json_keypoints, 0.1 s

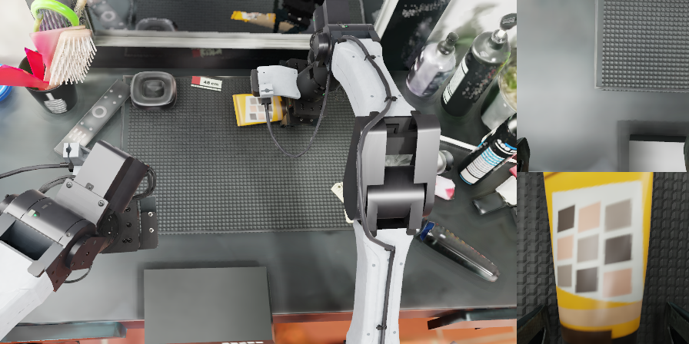R 495 -153 20, 12 38 -92, 98 8 16, 73. L 233 126 156, 37 2 -93, 5 -100 0, 98. Camera 9 -16 864, 38 -9 -92, -5 -100 8
{"right": {"points": [481.2, -199.0, 130.3, 449.5, -156.7, 13.0, 540.7, -149.3, 27.6]}, "left": {"points": [188.6, 123.8, 267.4, 235.7, 67.4, 155.6, 229.7, 185.4, 155.9]}}

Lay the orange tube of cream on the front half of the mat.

{"right": {"points": [475.9, -197.0, 131.7, 445.0, -155.8, 14.1, 535.2, -149.2, 28.3]}, "left": {"points": [194.1, 158.7, 286.5, 238.6, 102.2, 173.7, 237.5, 220.4, 176.1]}}
